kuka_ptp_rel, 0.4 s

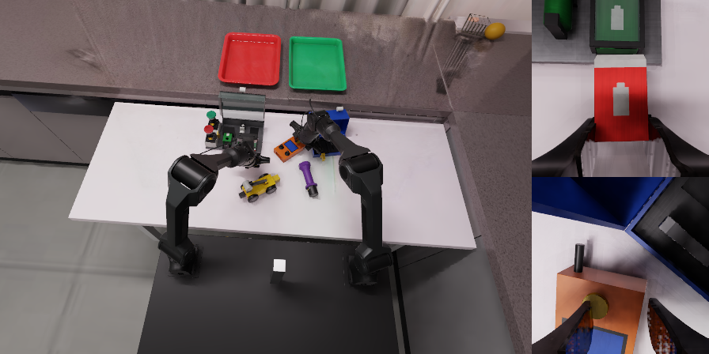R joints 21 133 -103 1 51 64, 474 -97 37, 23 11 -97, -64 -73 -24, 40. L joints -32 111 -63 28 23 -54, 378 106 40, 44 -3 -90, -3 -100 2, 34. Camera -179 37 995, 46 0 -89, 5 -100 2

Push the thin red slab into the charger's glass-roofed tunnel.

R: GRIP(40.5)
L: PTP_REL {A1 0.01, A2 1.60, A3 -0.18, A4 2.40, A5 -0.90, A6 -2.60}
L: GRIP(0.0)
